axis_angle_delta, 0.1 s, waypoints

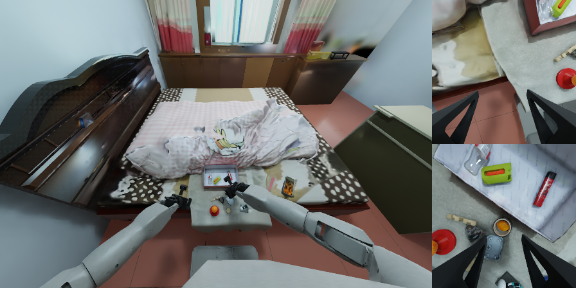R 501 -43 73, 33 25 -91, 60 -80 0, 62. L 417 285 106, 36 -10 -93, -26 -97 0, 89. Base. Camera 160 58 991, 66 0 -75, 0 -100 -1

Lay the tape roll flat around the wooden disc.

right position: 0.4 0.5 0.1; rotation: -0.30 -0.24 0.92 0.3; gripper: 6.3
left position: 0.0 0.0 0.0; rotation: -0.85 0.00 -0.53 0.1; gripper: 9.0
base: 0.0 0.1 0.0
